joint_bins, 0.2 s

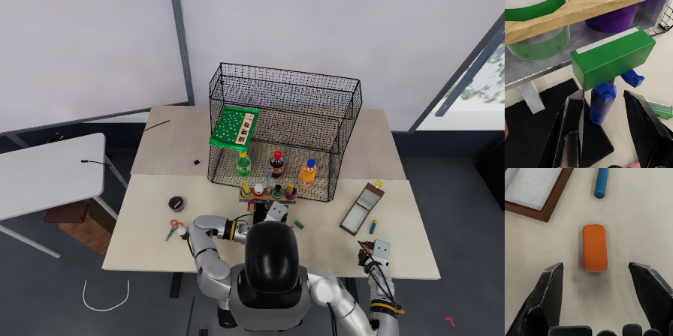R joints 52 -46 -40 -26 66 34 1, 144 -370 32, 66 -21 -72, -32 -95 -2, 53. L joints -68 32 -86 -25 -88 4 66, 282 -64 80, 75 -45 -49, -52 -85 -1, 30. Camera -150 38 1027, 55 1 -83, 0 -100 -1

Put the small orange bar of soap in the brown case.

113 125 141 141 119 123 130 166 128 128 128 128 128 128 128 95
